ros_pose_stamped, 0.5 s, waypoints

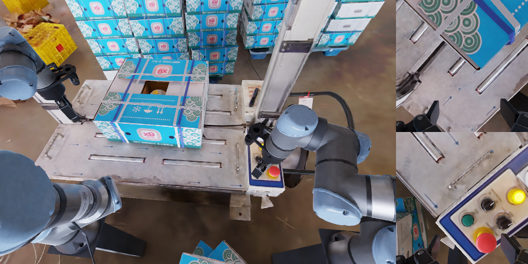R 251 -187 124, 9 0 -100, 77 -64 7, 87. L 370 540 224, 5 0 -100, -72 -69 -4, 88. Camera -78 1 789, 57 8 -82, 9 -100 -3
right_pose: {position: {x: 0.2507, y: -0.1873, z: 0.1237}, orientation: {x: 0.904, y: 0.424, z: 0.044, w: 0.018}}
right_gripper: {position: 0.0874}
left_pose: {position: {x: 0.3699, y: 0.5399, z: 0.2240}, orientation: {x: -0.920, y: 0.391, z: -0.024, w: 0.010}}
left_gripper: {position: 0.0875}

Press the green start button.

finished: true
